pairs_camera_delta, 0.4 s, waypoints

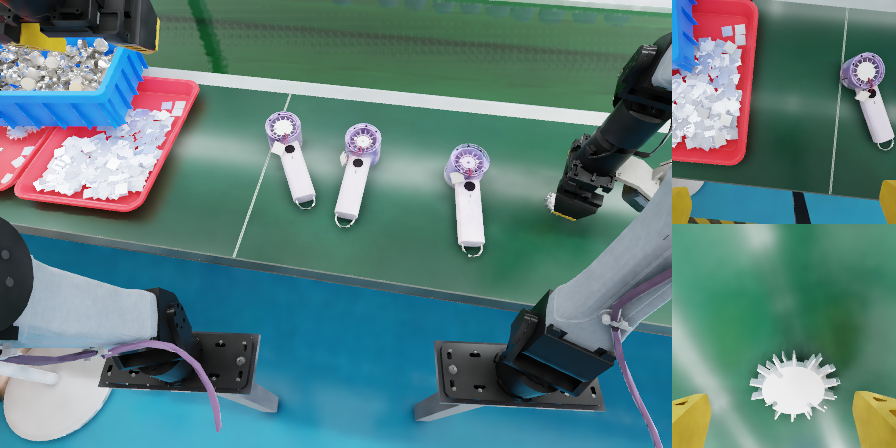R 390 -52 625, 2 50 86, -48 76 -44, 70. L -258 -201 408, 3 6 100, 100 3 -3, 90. Camera 549, -2 -51 -86

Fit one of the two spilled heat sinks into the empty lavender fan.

R: position x=-2 y=+7 z=+5 rotation rx=-0.5 ry=+1.1 rz=+0.7 grip=+1 | L: position x=+0 y=+0 z=+0 grip=+1
